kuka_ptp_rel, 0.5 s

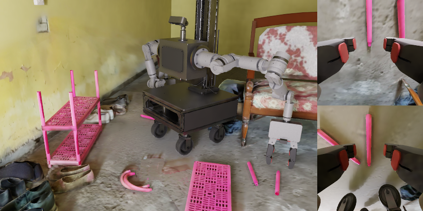R joints -104 94 -98 -112 7 125 -60, -225 -513 96, -1 1 -100, -94 34 2, 106. L joints 103 -3 43 -103 -96 -57 -19, -249 699 92, 1 1 -100, 50 -87 0, 106. Camera 1239 1547 1042, -52 -78 -34, -83 56 0

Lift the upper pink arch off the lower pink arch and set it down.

L: PTP_REL {A1 -17.90, A2 -6.97, A3 -4.38, A4 0.59, A5 10.71, A6 -0.29, A7 13.43}
